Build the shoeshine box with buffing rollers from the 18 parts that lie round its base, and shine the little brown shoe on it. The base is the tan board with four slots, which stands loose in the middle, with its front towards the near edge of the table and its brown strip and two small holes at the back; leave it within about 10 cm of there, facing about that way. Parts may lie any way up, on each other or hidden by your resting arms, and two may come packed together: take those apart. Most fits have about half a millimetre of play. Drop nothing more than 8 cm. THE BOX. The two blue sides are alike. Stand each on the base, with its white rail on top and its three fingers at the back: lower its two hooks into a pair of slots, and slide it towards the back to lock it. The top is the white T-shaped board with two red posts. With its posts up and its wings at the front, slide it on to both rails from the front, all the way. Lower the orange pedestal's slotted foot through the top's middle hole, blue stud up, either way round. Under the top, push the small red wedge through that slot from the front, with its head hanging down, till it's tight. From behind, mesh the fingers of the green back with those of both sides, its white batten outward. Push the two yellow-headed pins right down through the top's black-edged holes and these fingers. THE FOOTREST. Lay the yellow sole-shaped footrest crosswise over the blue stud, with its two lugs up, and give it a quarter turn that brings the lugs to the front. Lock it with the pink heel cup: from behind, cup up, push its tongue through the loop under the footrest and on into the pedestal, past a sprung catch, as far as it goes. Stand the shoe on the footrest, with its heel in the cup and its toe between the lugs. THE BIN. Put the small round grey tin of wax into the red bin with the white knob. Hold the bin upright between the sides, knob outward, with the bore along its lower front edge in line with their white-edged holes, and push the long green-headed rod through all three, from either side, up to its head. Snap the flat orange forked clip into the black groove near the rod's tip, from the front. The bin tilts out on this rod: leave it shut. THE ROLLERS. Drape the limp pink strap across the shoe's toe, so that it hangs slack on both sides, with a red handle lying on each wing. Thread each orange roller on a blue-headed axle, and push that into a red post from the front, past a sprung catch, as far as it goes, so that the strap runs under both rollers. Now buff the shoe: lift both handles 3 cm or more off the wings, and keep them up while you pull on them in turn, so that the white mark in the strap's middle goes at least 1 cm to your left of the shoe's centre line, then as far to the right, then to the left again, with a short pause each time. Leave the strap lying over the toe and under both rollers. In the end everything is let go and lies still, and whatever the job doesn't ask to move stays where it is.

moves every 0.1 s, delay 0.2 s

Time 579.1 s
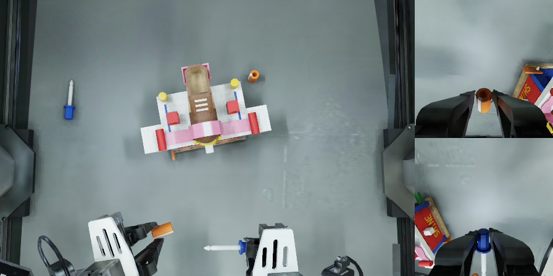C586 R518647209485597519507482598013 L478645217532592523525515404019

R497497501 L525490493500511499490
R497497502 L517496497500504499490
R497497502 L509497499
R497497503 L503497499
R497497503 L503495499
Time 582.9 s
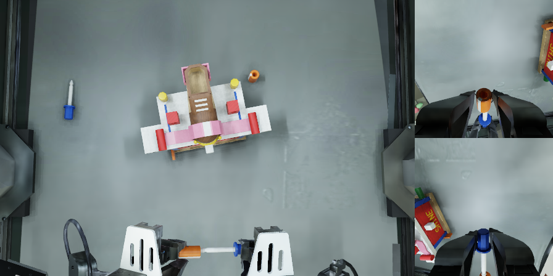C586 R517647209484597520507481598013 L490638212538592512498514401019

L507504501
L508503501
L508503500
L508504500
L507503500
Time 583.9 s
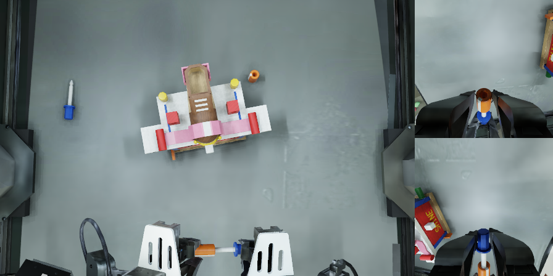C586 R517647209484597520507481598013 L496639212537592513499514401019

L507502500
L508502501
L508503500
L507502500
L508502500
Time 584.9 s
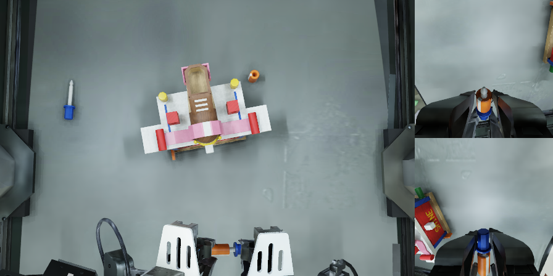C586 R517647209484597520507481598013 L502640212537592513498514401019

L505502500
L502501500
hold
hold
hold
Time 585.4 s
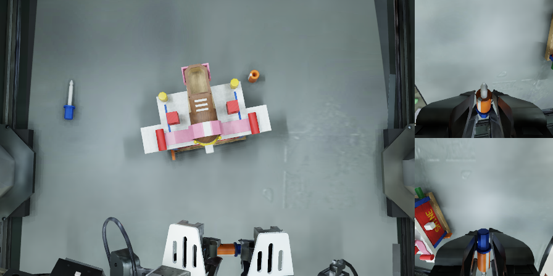C586 R517647209484597520507481598013 L504640212538592512498514401019

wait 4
R501502499 L500500502
R502505499499500498490 L500499502
R502504500 L500500503
R502504500 L500499503
R501503500 L500499503500499500514
R501502499501499500490 L500499502500499500513
L499499502500499500511
R501501499 L500499502
L496488499
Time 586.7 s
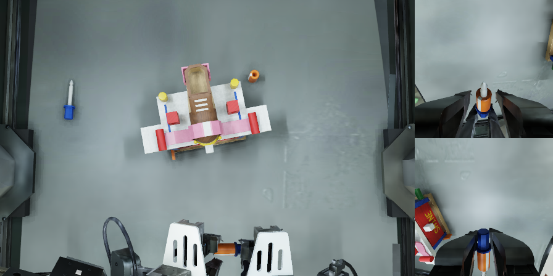C586 R517647209484597520508482598013 L504640212538592512499513401030

L492475498500500499500
R501502499 L487461501499499498500
R501501499 L484451507498498497500
R501501499 L481465528498493500500
R501501499 L478483549498488504500
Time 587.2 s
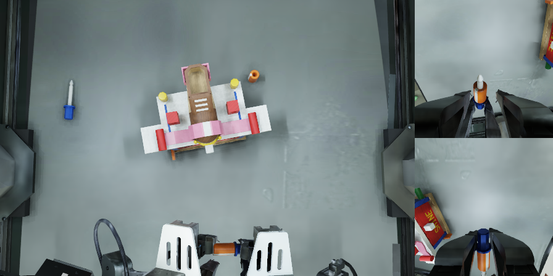C586 R516647209484597520508481598013 L502634213538592512501513401031

R502502498 L478497566498483506500
R501501499 L477503571498482507500
R501490506497507501490 L476503568498481506469
R500478512495514502490 L475504565497481507469
R500477522491526504490 L475504564497480506483
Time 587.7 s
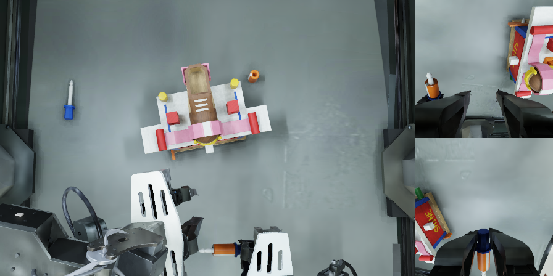C586 R517647208484597520508481598013 L494628235530594516520510403024

R500479531488534505490 L475506564496480506500
R499486533486538506490 L478512560496481507500
R500490534485539506490 L481518556496482508500
R500495533485539507490 L485529535497488509500
R501497532486539506490 L489536518498493509500
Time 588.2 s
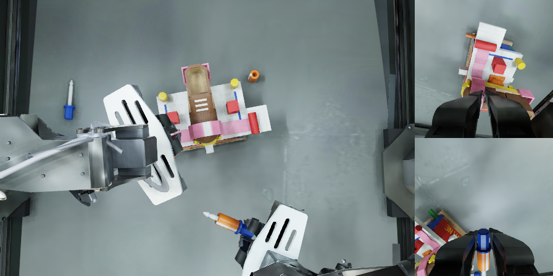C586 R515641218486598512550496587013 L485630263517597518547508412000

R500499532486539506490 L492536504498497507500
R500500532485539506490 L494533500499499504500
R499509532486538507490 L495522500
R499517531487536506490 L496513500
R499526525491524504490 L497505498
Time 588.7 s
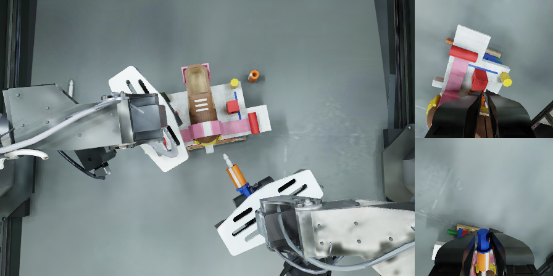C586 R513640232482598502590516541013 L483641270509598517553510416000

R499531522495512502490 L498500497500500500500
R500528520497505501490 L499500496
R500523521498503500490 L498501497
R501513515 L498501497
R501507508 L497501498
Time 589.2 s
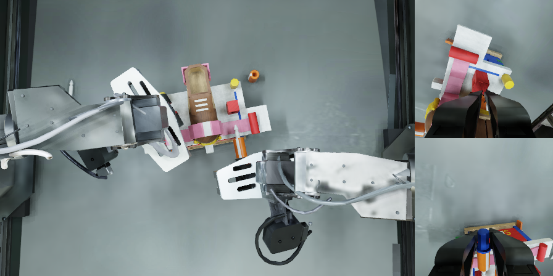C586 R512650243477597498596523515013 L483643270509598517553510416000

R500500501 L497500498
R499498500500500501490 L497501497
R498498500 L497500497
R499498500 L497500498
R499498499 L497501497
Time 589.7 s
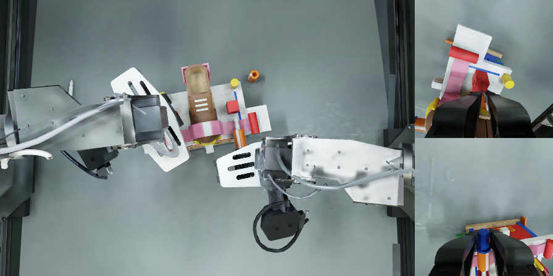C586 R512652246477597498596523514013 L483643270509598517553510416000

R499498499 L497501497
R499498499 L497501497
R499498499 L496501497
R499498499 L497501497
R499498499 L497501498
R500498499 L498500498
R499498499 L497500498
R499498499 L497501498
R499498499 L497500498
R499498499 L498500498
R499498499 L498500498
R500498499 L498500498
L497500497
L497501498
L498500498
L498500498
L498500498
L498500498
L497501498
L497500498
L497500498
L498500498
R500503504500500498490 L496508497500500502500
R500505509 L494516496
R499504510500500498490 L491521495499500505500
R498504510 L488522495498499507500
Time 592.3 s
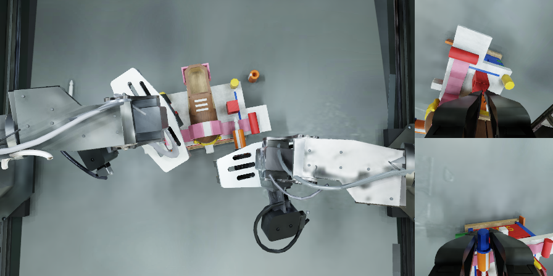C586 R511651246477597498596523515013 L483643270509598517553510416000

R498502509 L486523494498499509500
R497501508 L484527494497499510500
R496501508 L481532493497500512500
R496501508 L478537492496500514500
R496501507 L478536492496500514500
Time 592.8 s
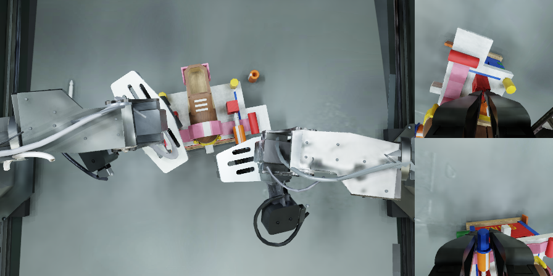C586 R512652248478598498596522515013 L482645270508598517553510416000

R498501506 L478535492496500513500
R498500505 L479535492496500513500
R498499503499501500490 L478535492496500513500
R497499503 L479535491496500513500
R497499503 L478535492496500513500
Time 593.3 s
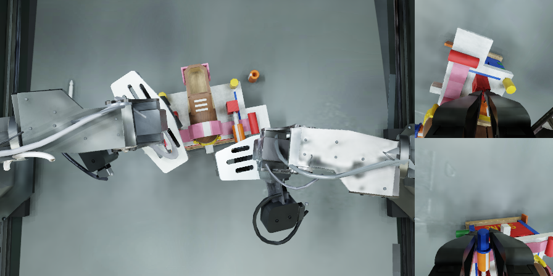C586 R511652248478598497596522516013 L482645270508598517553510416000

R497499504 L478535492496500513500
R497499504 L478535492496500513500
R497499504 L478535492496500513500
R497499504 L478535492496500513500
R497499504 L478535492496500513500
R497499505 L478535492496500513500
R498500504 L479535491496500513500
R497499504 L479535491496500513500
R497499504 L478535492496500513500
R497499504 L478535492496500513500
R497499504 L478535492496500513500
R497499504 L478535492496500513500
R498500503 L478535492496500513500
R498500502 L479535491496500513500
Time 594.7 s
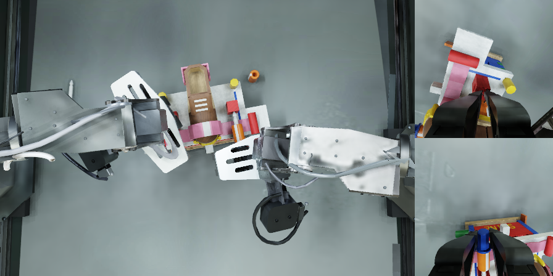C586 R511652248478597497596523515013 L482645270508598517553510416000

R499501502 L478535492496500513500
R499500502 L478535492497500513500
R499501502 L478535492496500513500
R499501503 L478535493496500513500
R499501502 L478535492496500513500
R499501502 L479535491496500513500
L479535491496500513500
L479535491496500513500
L478535492496500513500
L478535492496500513500
R498500505 L478535492496500513500
R496500511 L479535492496500513500
R497500513 L479535491496500513500
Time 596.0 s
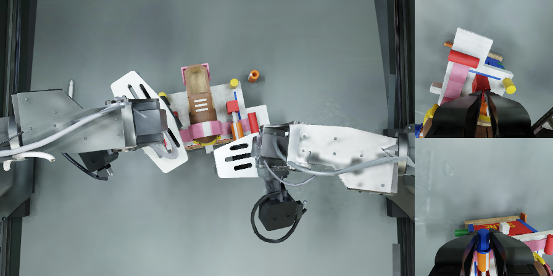C586 R511652249478597497596523515013 L482645270508598517553510416000

R497500514 L479535491496500513500
R498500513 L478535492496500513500
R498500509 L478535492496500513500
R498499513501501501490 L478535492496500513500
R499499518502503501490 L478535492496500513500
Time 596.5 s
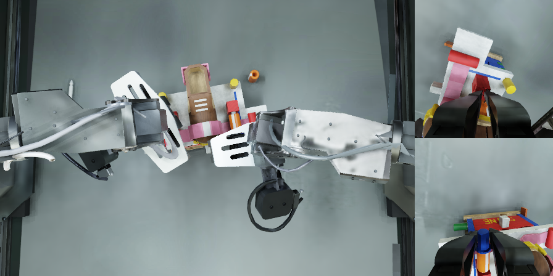C586 R510652253478597497596522515013 L482645270508598517553510416000

R500499520502504501490 L479535492497500513500
R500498526503505502490 L478535492496500513500
R500498532503506502490 L478535492496500513500
R501497538504508502490 L479535492496500513500
R501498536504508502490 L478535492496500513500
R501498534504507502490 L478535492496500513500
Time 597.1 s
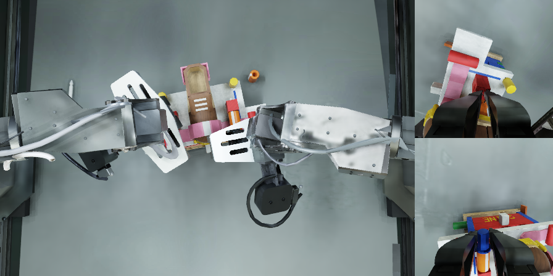C586 R509652255478597497596523514013 L482645270508598517553510416000

R501498532503507502490 L479536491496500513500
R501498529503506502490 L476541490495500515500
R500498514502503501490 L479536490496499513500
R499499503501501500490 L479535491496499513500
R501502494500499499490 L479535491496500513500
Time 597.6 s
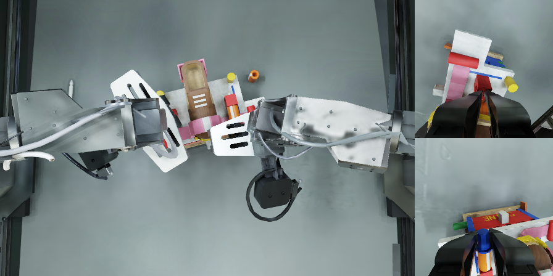C586 R509652257477597498596523513013 L482645270508598518553511416000

R503505485499498498490 L479535490496500513500
R502501486 L479535490496499513500
R500498489500498500490 L479536491496499513500
R501499489 L479535491496500513500
R501500489 L479535491496500513500
R501499489 L479535490496500513500
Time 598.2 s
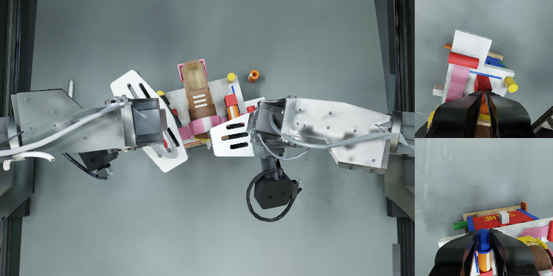C586 R509652257478597498596522514013 L482645270508598518553511416000

R501499489 L479535490496500513500
R501499489 L479535491496500513500
R500498489 L479535491496499513500
R501499489 L479535490496500513500
R501499489 L479535490496500513500
R501499489 L479535491496500513500
R501499490 L479536490496500513500
R501499490 L479535490496500513500
R500499489 L479536491496500514500
R501499489 L479536491496500513500
R501499489 L479535491496500513500
R500498490 L479535491496499513500
R501499489 L479535490496500513500
R501499489 L479536490496500513500
R501499489 L479535491496500513500
R501499489 L479536491496500514500
R501499489 L479536490496500513500
R501499489 L479535490496500513500
R501499490 L479535491496499513500
R500499492 L479536491496500513500
R500499496 L479535491496500513500
R500499501 L479535491496500513500
